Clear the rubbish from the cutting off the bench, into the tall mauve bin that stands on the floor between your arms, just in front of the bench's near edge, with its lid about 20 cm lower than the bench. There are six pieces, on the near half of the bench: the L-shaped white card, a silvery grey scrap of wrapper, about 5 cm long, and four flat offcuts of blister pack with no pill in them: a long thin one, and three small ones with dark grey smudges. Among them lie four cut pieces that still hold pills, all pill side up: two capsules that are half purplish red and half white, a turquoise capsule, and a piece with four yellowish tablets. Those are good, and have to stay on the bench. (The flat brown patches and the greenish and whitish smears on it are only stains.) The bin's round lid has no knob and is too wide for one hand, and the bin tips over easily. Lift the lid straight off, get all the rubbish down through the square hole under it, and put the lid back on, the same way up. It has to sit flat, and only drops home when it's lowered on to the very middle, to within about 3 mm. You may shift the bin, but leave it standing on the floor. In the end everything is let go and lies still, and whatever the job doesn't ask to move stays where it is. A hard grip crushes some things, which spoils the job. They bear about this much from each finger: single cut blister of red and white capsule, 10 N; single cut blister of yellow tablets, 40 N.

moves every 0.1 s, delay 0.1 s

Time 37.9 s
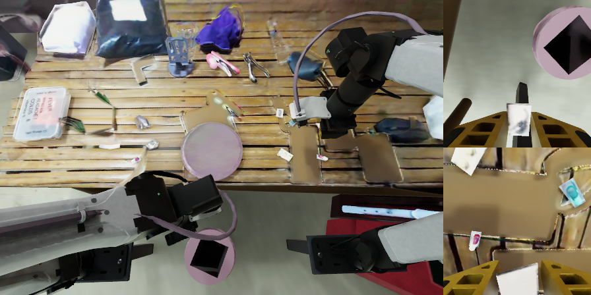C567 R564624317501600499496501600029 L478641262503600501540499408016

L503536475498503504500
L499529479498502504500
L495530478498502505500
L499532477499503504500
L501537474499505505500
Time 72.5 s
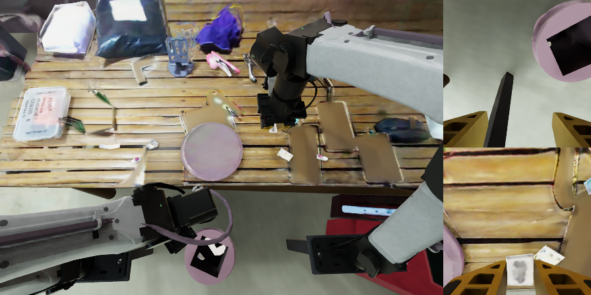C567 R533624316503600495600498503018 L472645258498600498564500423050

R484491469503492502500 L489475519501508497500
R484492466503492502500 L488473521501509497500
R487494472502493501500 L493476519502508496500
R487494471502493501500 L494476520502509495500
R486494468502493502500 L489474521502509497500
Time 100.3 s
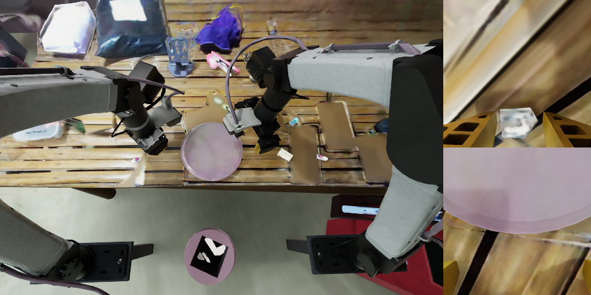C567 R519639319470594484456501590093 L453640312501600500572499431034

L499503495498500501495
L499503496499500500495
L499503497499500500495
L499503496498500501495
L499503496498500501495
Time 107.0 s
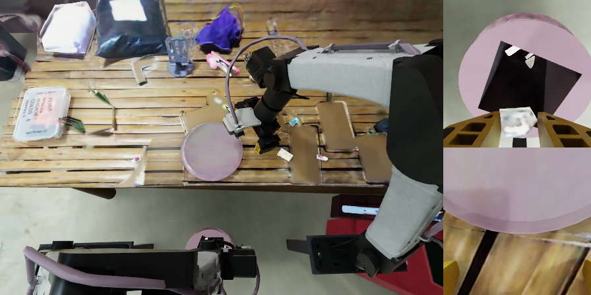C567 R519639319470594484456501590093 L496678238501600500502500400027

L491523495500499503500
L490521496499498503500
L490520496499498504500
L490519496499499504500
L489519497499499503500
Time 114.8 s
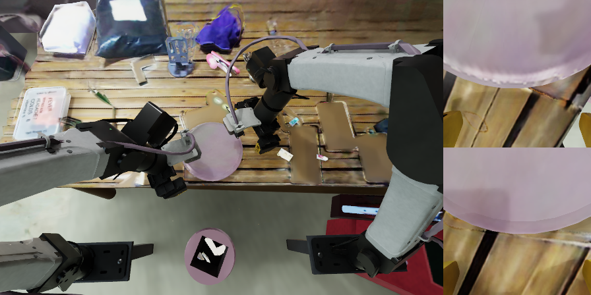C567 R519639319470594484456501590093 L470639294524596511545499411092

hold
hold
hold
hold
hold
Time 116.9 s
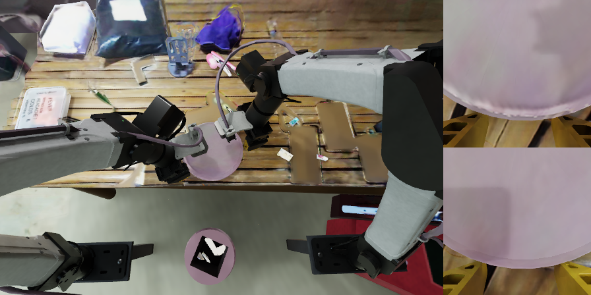C567 R514640316471594484456502590048 L474640298525596511544499410047

R495501499499500501490 L507498501500499499490
R494501498499499501490 L506498501500499499490
R494500497499499502490 L506498501500499499490
R493500497498499503490 L505498501500499499491
R493500496498499503494 L505498502500500499494
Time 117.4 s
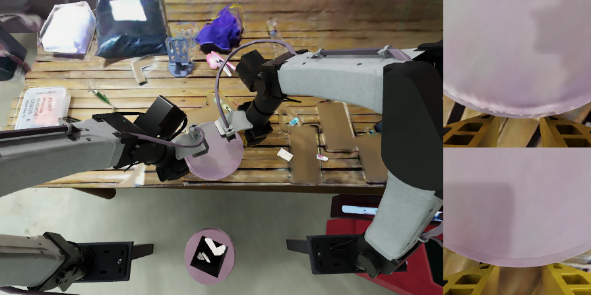C567 R515640317473595486457501590029 L474640298524596511545499411029

R493499496498499503500 L505498502
R493499495498499503500 L505498502
R493499495498499503500 L505498502
R493499495498499503500 L505498502
R493499495498499503500 L505498502
R494499495498499503500 L505498502
R494499495498499503500 L505498502
R493498493498499503500 L505496500
R493496491498499503500 L505495498
R494494488498499503500 L505492495
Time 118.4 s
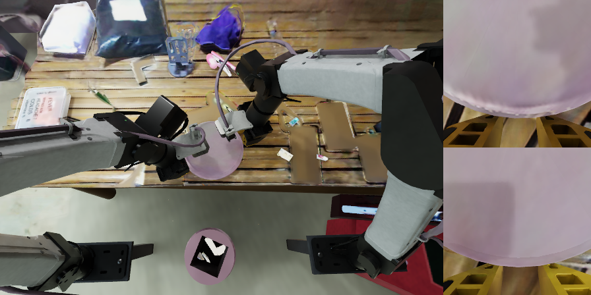C567 R515640318473595486458501591025 L474640298523597511545499411025

R494492486498499503500 L505490492
R494488481498499503500 L505486489
R495484478498499503500 L506482487501501496500
R497480475 L507478486503502495500
R497476476 L507475486504502494500
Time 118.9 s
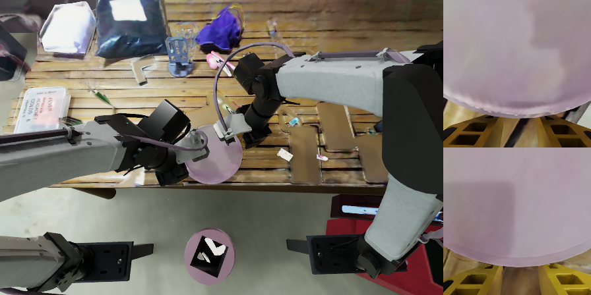C567 R514640314473595484456503590025 L473639293520598508547498412025

R497472478500501503500 L507475487504502495500
R496472479501501503500 L506476488504502495500
R496476482501501503500 L506480492504502495500
R497479484501500503500 L507482494505502494500
R497483488500500503500 L507485497504502494500
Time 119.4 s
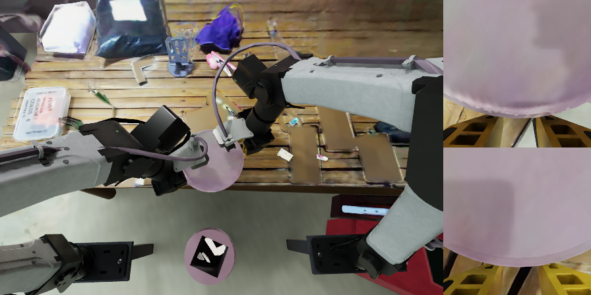C567 R514635308474595484456503590025 L473634288520598508546498411025

R497485490500500503500 L507487499504502494500
R497487491500501503500 L507488501504502495500
R496487492501500504500 L507489501504502495500
R497487492501500504500 L506489502504502495500
R497487492501500504500 L506489503504502494500
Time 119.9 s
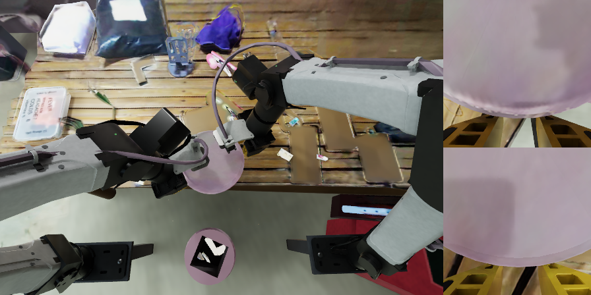C567 R515634307474595483456504590025 L474633286520598508547498412025

R496486493501500504500 L506489503504502494500
R495488494501500504500 L505490503504502495500
R495492494 L505492503503502496500
R496492494 L505492503503502496500
R496492494 L506492503503502496500
R496492494 L506492503503502496500
R496492494 L506492503503502496500
R495492494 L506492503503502496500
R495492495 L505492503503502496500
R495492495500500503500 L505492503503502496500
R495492495500500503500 L505492503503502496500
R495492495500499503500 L505492503503502496500
R495491487500499503500 L505492496503502496500
R494491479500499503500 L505491488503502496500
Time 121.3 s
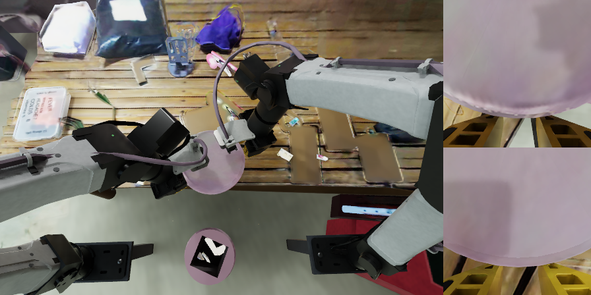C567 R515633307474595484457503590025 L474632286521597509546498411025

R494490468500500503500 L504491476503502496500
R493490462501500504500 L503490470503501496500
R493489460501500504500 L503490468503500496500
R493490460500500504500 L503491469504499496500
R492490464500500504500 L503492473504498496500
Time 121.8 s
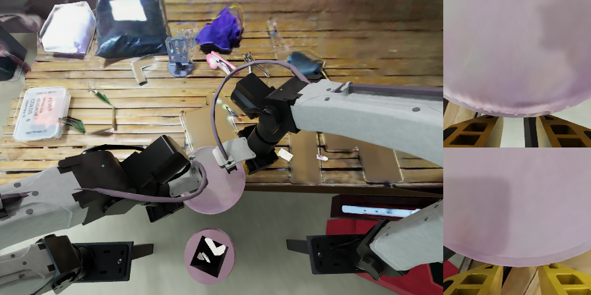C567 R515632294474595484456504590025 L474631273521597507543497410025

R492491466500501504500 L503492476504498496500
R492491469501501504500 L503492480504497496500
R492491470501501504500 L503492482505497496500
R491490473501501505500 L503492485505496496500
R490490475501502505500 L503492487506496496500
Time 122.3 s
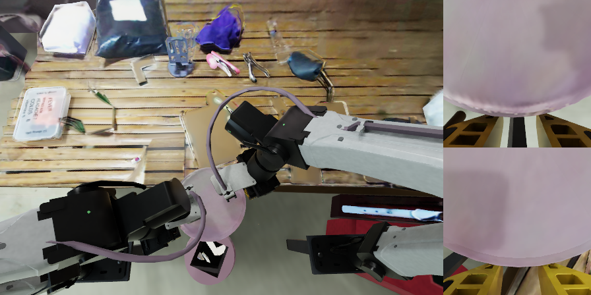C567 R514631279476596483455505589025 L473630258522597505542495409025

R490490477501502505500 L504493489507496496500
R490490477501502506500 L504493491507496496500
R490490479501502506500 L504493493507495496500
R490490480501502506500 L503492495508495496500
R490490482502502506500 L503493495509494496500
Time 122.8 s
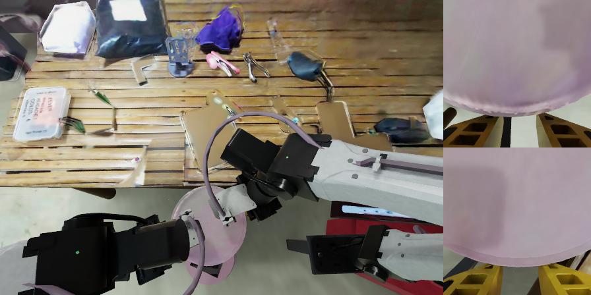C567 R514631268477596483455505589025 L473630247522598503541494409025

R490490483502502506500 L503493497509494496500
R490490484502502506500 L503494499510494496500
R489491485502502506500 L503495500510494496500
R490493485503503506500 L504496500511494496500
R490494485503503506500 L504497501511493496500
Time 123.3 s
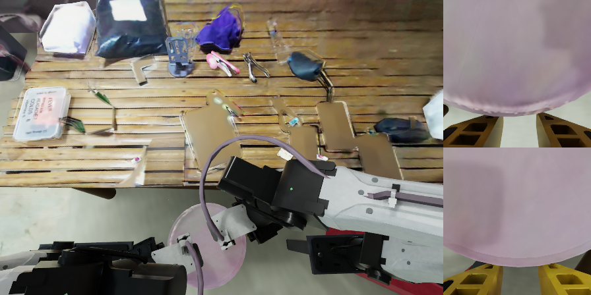C567 R514630258477596482454506589025 L473629236521598501539492408025

R491496486503503506500 L504500502511493496500
R491499488503503506500 L505503503512492496500
R491505488504504505500 L505510503512492496500
R492510488504504505500 L505516504513492495500
R492520492504504505500 L504527509513492496500
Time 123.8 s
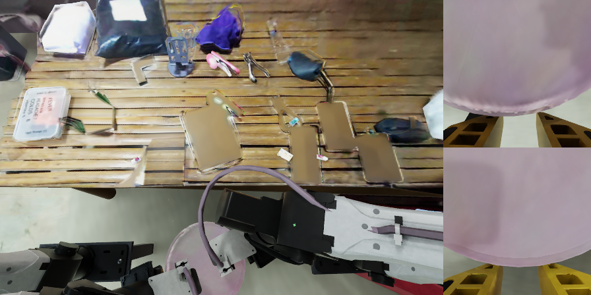C567 R513633248476595481454506588025 L472631226521598499539491408025

R492528497504504504500 L504535514514492496500
R493534500504504502500 L504538518514493496500
R494537505504504502500 L505538523515494495500
R494538509505504502500 L505539527515494495500
R494540511505504502500 L505540530516494496500
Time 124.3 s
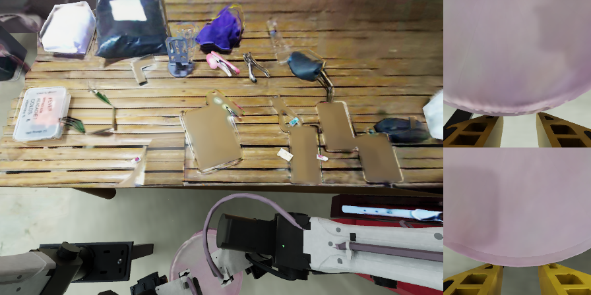C567 R513647242474595480454506588025 L472647220521598498541490409025

R493527512505504502500 L504528530516495496500
R493527512505503502500 L504528529516496496500
R492531513506503504500 L504532528514496495500
R492539513506502503500 L503538528514496496500
R492527512506502503500 L503527528515497496500
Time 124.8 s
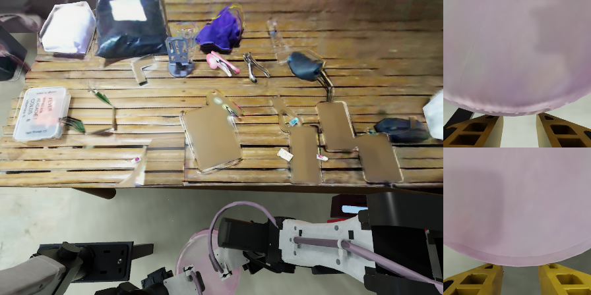C567 R513663242474595480455506589025 L472663221521598500542490410025

R492524513506502502500 L503524528515496497500
R491523513506502503500 L503522527514497496500
R491524514506502503500 L503523526513497496500
R491520514506502503500 L503519526513497497500
R489515514506502503500 L502515525513497498500
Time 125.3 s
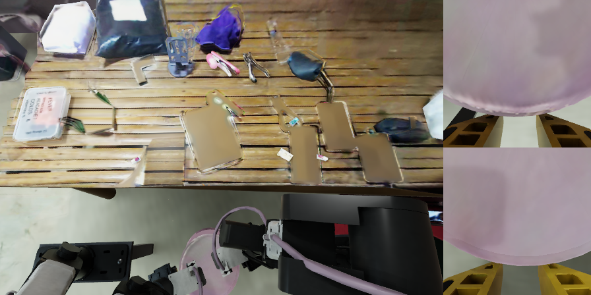C567 R514675242475595480455507589025 L472675222523597502542492410025

R488510515506503503500 L503509523512497497500
R488508516507503503500 L503507522511497497500
R487508516507503504500 L502506522511497497500
R487508516507503504500 L502507522511497498500
R487509516507503503500 L503507521511497498500
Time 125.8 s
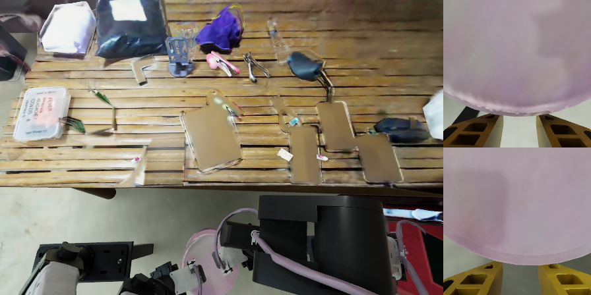C567 R514680241474594479455507589025 L472680223523597503542493410025

R488508516507503503500 L504507521511497497500
R487508516507503503500 L503506521511497497500
R487505516507503503500 L503503522511497497500
R487502516507503503500 L503500522511498497500
R487500517507503504500 L503499521511498497500
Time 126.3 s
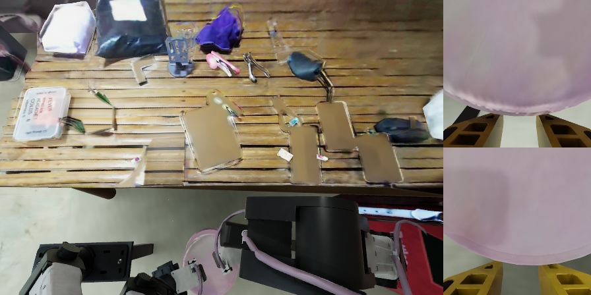C567 R515683241475594479455508589025 L472683223522597503542493410025

R487500517507503504500 L503498521511497497500
R487500517507503503500 L503498521511497497500
R487500517507503503500 L504498521510497497500
R488500516506503503500 L503498520510497497500
R490499512504502503500 L503497519510498497500
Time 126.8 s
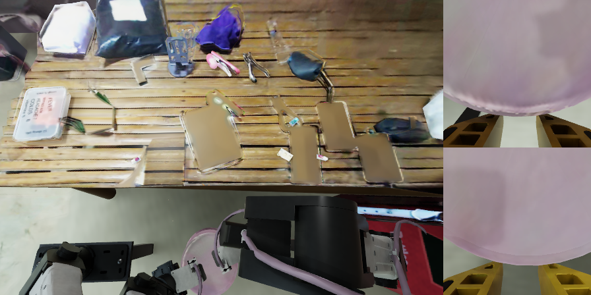C567 R514683243474595482456505590025 L472683224522597505543494410025

R491499507503501503500 L504497516509498497500
R492498503501499503500 L504497512507499498500
R493498500 L504498509505499498500
R494498498 L505498506503499498500
R494498496498498502500 L505498505503499498500
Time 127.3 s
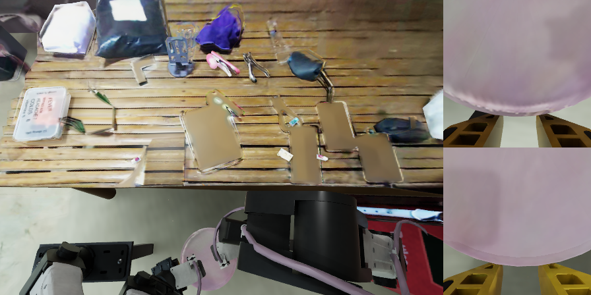C567 R513684246473596487458501591025 L472683227522597510544499410025

R494497495498498502500 L505498504502499498500
R494497495498498502500 L505498504502499497500
R494497495498498502500 L505498503502499497500
R494497494498498502500 L505498503502499497500
R494497494498498502500 L505498503502499498500
R494497494497498502500 L505498503502499498500
R494497494497498502500 L505498502502499497500
R495497494497498502500 L505498502502499497500
R495497494497498502500 L505498503502499498500
R495497494497497502500 L505498502502499498500
R495499492497498502500 L506499500502499497500
R496500489497498502500 L507501498502499497500
R496504489497498502500 L506504498502499498500
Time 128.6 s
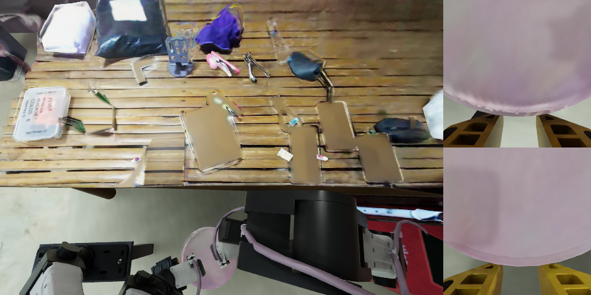C567 R513684247473596488459500591025 L471683227522597511543500410025

R497506490497498501500 L508507498501499497500
R498509491497498501500 L510509497501499496500
R497509492497498501500 L510510497500499496500
R497507492497498501500 L509507497501499497500
R497506492497498501500 L509506497500499497500
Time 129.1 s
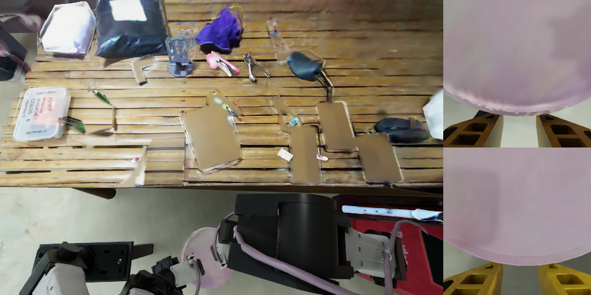C567 R513687246473595488458499591025 L471687228522597512543502410025

R497506492497498501500 L510507497500499497500
R497507492497498501500 L509508497500499497500
R496507492497498502500 L509508497500499497500
R497505492497498502500 L510506496500499496500
R497502492497498501500 L511503496500499496500
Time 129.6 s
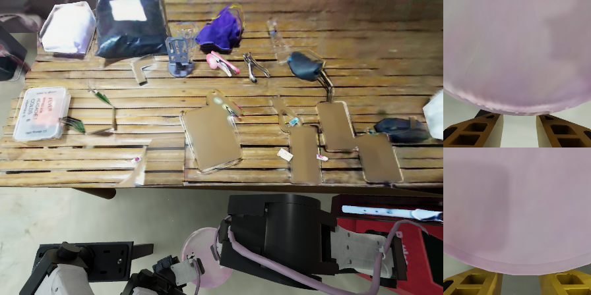C567 R513691246472595488458499591025 L470689228521597512543502410025

R497500492497498501500 L510501496500499497500
R495499492497498501500 L509501496500499497500
R495499492497498501500 L510501496500499497500
R495498492497498502500 L509501496500499497500
R495498492497498502500 L509501496500499497500
R496499492497498501500 L509501496500499497500
R496498492497498502500 L510500496500499497500
R495498492497498502500 L509501496500499497500
R496499492497498501500 L509500496500499497500
R496498492497498502500 L510500496500499497500
R495498492497498502500 L509500496500499497500
R496499492497498501500 L509500496500499497500
R496497492497498501500 L509497496500499497500
R495495492497498502500 L509493496500499497500
R495492492497498502500 L510488496500499497500
R496488492497498502500 L510483496500499497500
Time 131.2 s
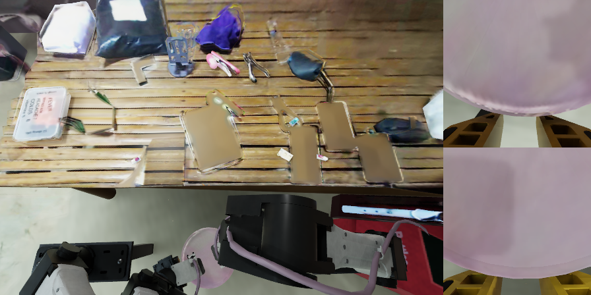C567 R513691246473595488458500591025 L470690228521597513543503410025

R496484493498499501500 L513477494498499495500
R495479494498499502500 L513474493498499494500
R493480494498499503500 L512480494498499495500
R494484494498499504500 L513487494498499495500
R497488493498499503500 L514492493498499494500
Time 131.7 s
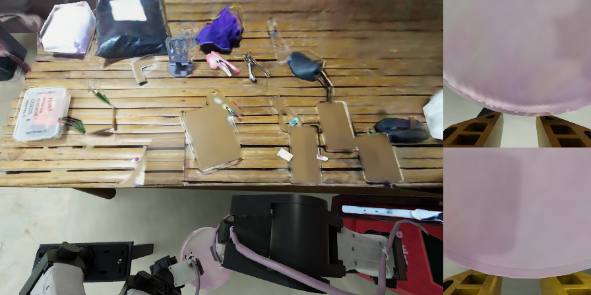C567 R513689246474596488458500591025 L469684228520597514543504410025

R497489493498499502500 L513493494499499495500
R497489493498499502500 L513493494499499495500
R497488493498499503500 L513493494498499495500
R497488494498499503500 L514493494498499494500
R497489494498499503500 L514493494498499494500
R497489494498498503500 L513493494499499495500
R497489494498498503500 L513493494499499495500
R497489494498499503500 L514493494498499495500
R497489494498499503500 L514493494498499495500
R497489494498498503500 L514493494499499495500
R498490493498499503500 L515494494498499495500
R500491493498499503500 L516495493498499494500
R499494494498499502500 L515497494499499495500
R498496494498499502500 L514499494499499495500
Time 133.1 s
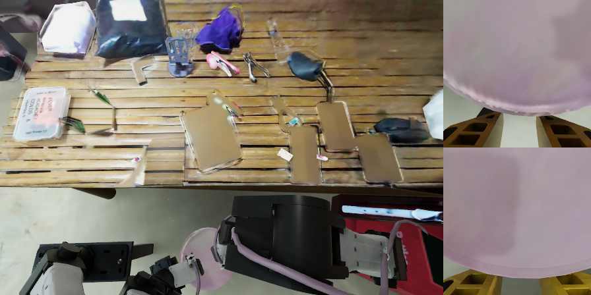C567 R513688245473596488458500591025 L470684228520597514543504410025

R498501494498499502500 L514503494499499495500
R498504494498499502500 L514507494499499495500
R499506494498498501500 L514508495499498495500
R501508493497498500500 L514508497500498495500
R500509493497498500500 L512508498500498496500
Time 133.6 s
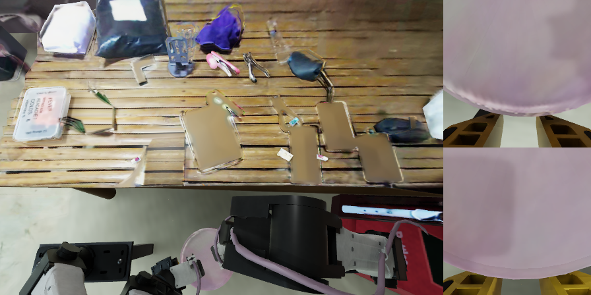C567 R513689246472595488458499591025 L471685227521597512542502409025

R498510493497498501500 L510509499501498497500
R496510494497498501500 L508509500501498497500
R496507494497498501500 L508507500501498497500
R495504494497498501500 L507504501501498497500
R495503494497498501500 L507502500501498497500
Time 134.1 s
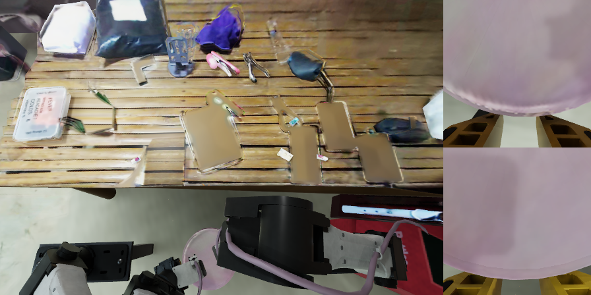C567 R514692246473596488458499591025 L472688227522597511542501409025

R495502494497498501500 L507501500501498497500
R495502494497498501500 L507501501501498497500
R495502494497498502500 L507501501501498497500
R495502494497498502500 L507501500501498497500
R495502494497498501500 L507501500501498497500
R496502494497498501500 L507501501501498497500
R495502494497498501500 L507501501501498497500
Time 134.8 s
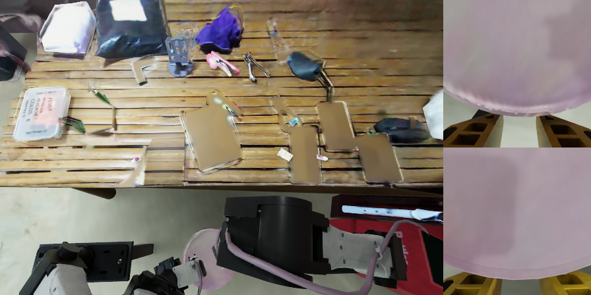C567 R514692246473595488458499591025 L472688227522597511542501409025

R496502494497498501500 L507501501501498497500
R495502494497498501500 L507501501501498497500
R495502494497498501500 L507501501501498497500
R496502494497498501500 L507501501501498497500
R495500494497498501500 L507498501501498497500
R495498494497498501500 L507495501501498497500
R495494494497498501500 L507491501501498497500
R495490494497498501500 L507486500501498497500
R494485494497498502500 L508481500501498497500
R492479495498498503500 L508479499500498497500
R492482495498498504500 L508484499500498496500
R495487495498498503500 L510490498499498495500
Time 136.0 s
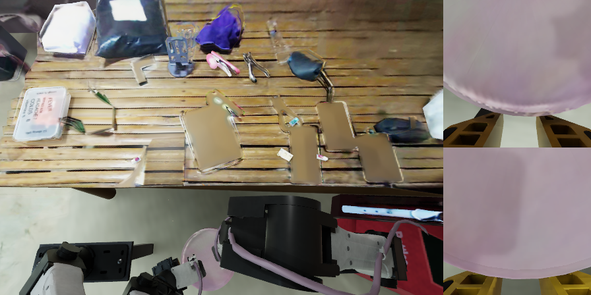C567 R514690245474596488458500591025 L471684227521597513542503409025

R496491494498498502500 L509494499500498496500
R496492495498498502500 L509494499500498496500
R495492495498498503500 L509494499500498496500
R495492495498498503500 L509494499500498496500
R495492495498498503500 L509495499500498496500
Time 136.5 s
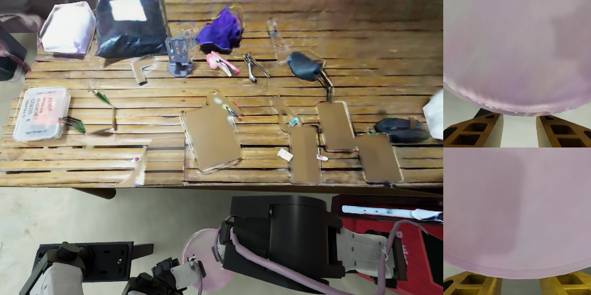C567 R514689245474596488458500591025 L471683227521597512542502409025

R495492495498498503500 L509495499500498496500
R496492495498498503500 L509495499500498496500
R496492495498498503500 L509495499500498496500
R495492495498498503500 L509495499500498496500
R496492495498498502500 L509495499500498496500
R496492495498498503500 L509495499500498496500
R495493497498498503500 L509496502500498496500
R495494500498498503500 L508497504500498496500
R495496500498498503500 L508499504500498496500
R495498499498498503500 L507501503500498496500
R494502496498497502500 L506505503500499497500
R495505496498498502500 L505509504
R494507496497498502500 L505509504
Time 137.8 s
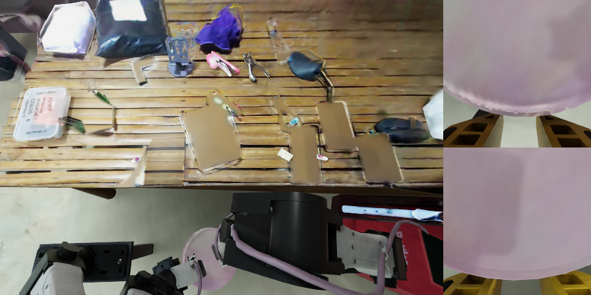C567 R514689246474596488458500591025 L472684227523597511543500410025

R494508496497498502500 L506509503
R495509495497498502500 L507509502501498498500
R496510495497498502500 L508509502501498498500
R496511495497498501500 L508510502501498498500
R496508495497498501500 L508507501501498497500
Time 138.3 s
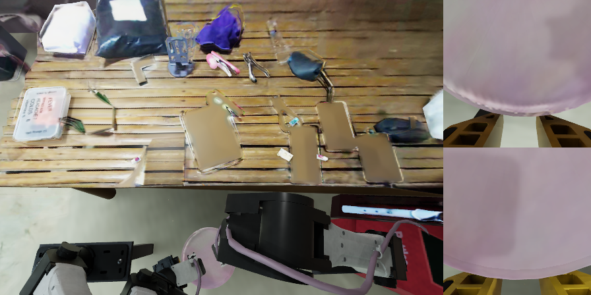C567 R513692247473595488458499591025 L471687228522597511543501410025

R496504495497498501500 L508504501501498497500
R496502495497498502500 L508502501501498497500
R496502495497498502500 L508501501501499497500
R496502495497498501500 L508501501501499497500
R496501495497498501500 L508501501501499497500
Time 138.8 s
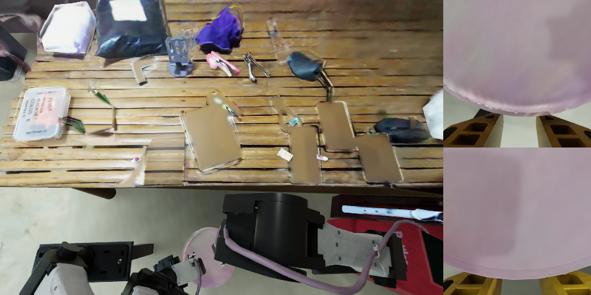C567 R513693247473595488458499591025 L471688228522597511543501410025

R496501495497498501500 L508501501501498497500
R496501495497498501500 L508501501501498497500
R496501495497498501500 L508501501501498497500
R496501495497498501500 L508501501501499497500
R496501495497498502500 L508501501501499497500
R496501495497498501500 L508501501501499497500
R496501495497498501500 L508501501501498497500
R496501495497498501500 L508501502501498497500
R498501497497498501517 L505502501501498497517
R500502499497498501517 L502502500501499497517
R503502500497498501508 L497502500502499498509
R505502501 L494502499
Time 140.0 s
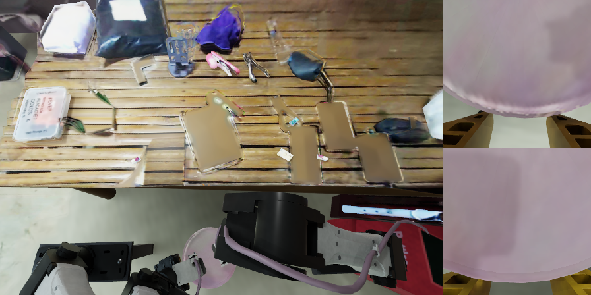C567 R513693247472595487457499590041 L472688228524596512543500410041

R508503501498499500528 L495502498500498499528
R511505501498500499528 L494503498500497500528
R514506500498501497538 L493503497499498501538
R518507499498501495525 L491504497499498502525
R518507500499502495512 L490504496498499503512
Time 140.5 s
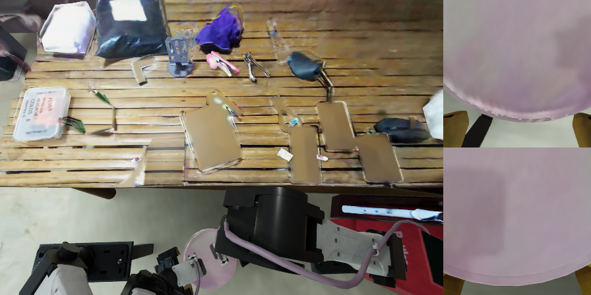C567 R510692247466593485454498589088 L474688228528595515544501410087

R523508501500503493500 L485505495497500505500
R523508501500503492500 L485506495496500505500
R523508502500503492500 L485506495496500505500
R522508501500503493500 L485505495497500505500
R521508502501503493500 L486504495497501505500
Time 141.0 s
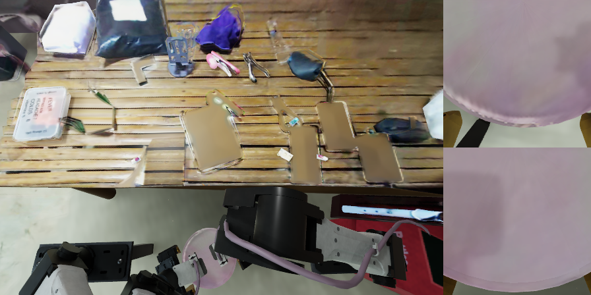C567 R510692246466593483454499589093 L474688228529594516546501411093

R519506502501503494500 L488504496497502505500
R512503503501502496500 L489503499498502505500
R506502504502501497500 L491502499499501504500
R503502503 L493501500
R502501502 L496500501
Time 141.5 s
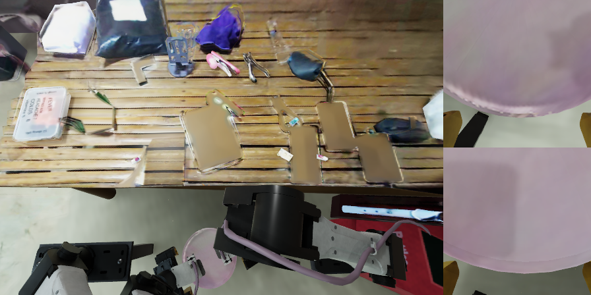C567 R514694247470594484456501590093 L472689227527595513545499411093

L498500501
hold
hold
hold
R500495499 L500496501
R500491499 L500492501
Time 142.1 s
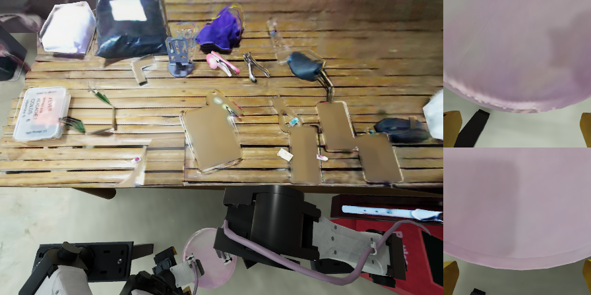C567 R514694247471595485456501590093 L471689227525596513545500411093

R498482500 L502486499
R492473501500500503500 L508479496498501497500
R485467503501500506500 L513476493497501495500
R485466503501500506500 L511475493498501495500
R490468503501500505500 L509476494498500496500
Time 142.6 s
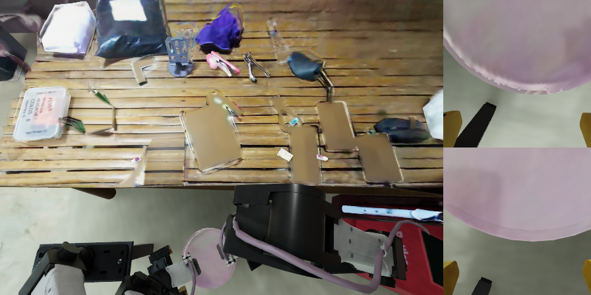C567 R517688247475595485456503590093 L468684228522596514545503411093

R491468503501500505500 L508477493498500496500
R491469503500500505500 L509477492498500495500
R490469504501500505500 L509478492498500495500
R491469504501500505500 L509478492498499495500
R492470504501499505500 L509478492498499495500
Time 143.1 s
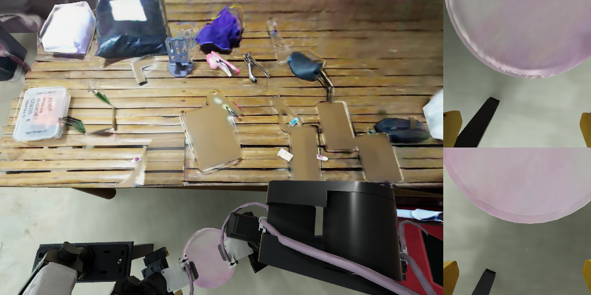C567 R518678247475596484456503590093 L467676227522597514544503410093

R492470504501499505500 L509478492498499495500
R492470504501499505500 L509478493498499495500
R492470503501499505500 L510478493498499495500
R493470504501499505500 L510478492498499494500
R493471504501499505500 L510478491498499494500
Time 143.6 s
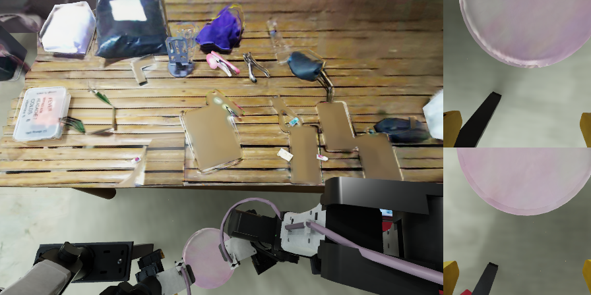C567 R519668247475596485457503590093 L466669226521597514543503410093

R494473503501498505500 L509478492498498494500
R493477503501498505500 L510479493498498494500
R493481502500498505500 L510479493498498494500
R492487502500498505500 L510482494499498495500
R492490501500498505500 L512485493499498494500
